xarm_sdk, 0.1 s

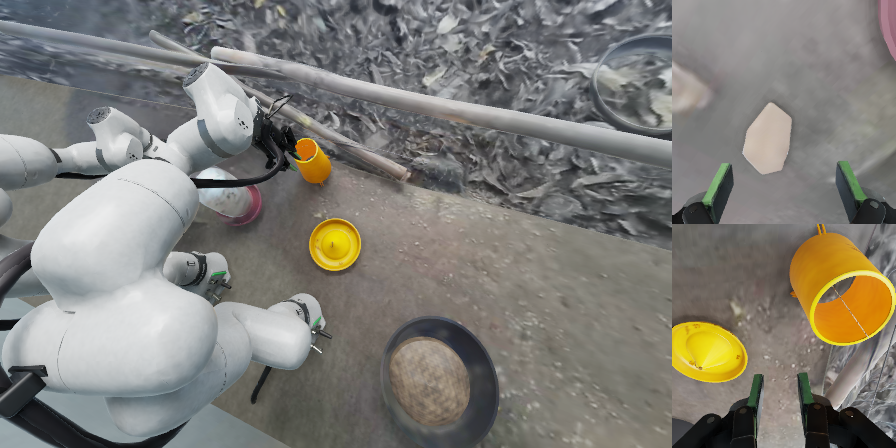R 459 -63 249, 0 -27 -96, 100 3 -1, 34. L 331 457 113, -7 6 -100, -70 -71 0, 90. Camera 229 -436 929, 13 25 -96, 37 -91 -19
right.set_servo_cartesian([458.8, -62.6, 249.4, -179.4, 15.4, 91.9])
right.set_gripper_position(320)
left.set_servo_cartesian([330.6, 457.5, 112.9, 179.8, 5.2, -44.8])
left.set_gripper_position(844)

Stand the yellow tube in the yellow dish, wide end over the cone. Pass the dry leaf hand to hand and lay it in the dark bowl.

right.set_servo_cartesian([488.1, -47.0, 235.6, -174.3, 16.8, 104.6])
right.set_gripper_position(316)
left.set_servo_cartesian([337.8, 471.8, 89.5, 180.0, 8.5, -49.3])
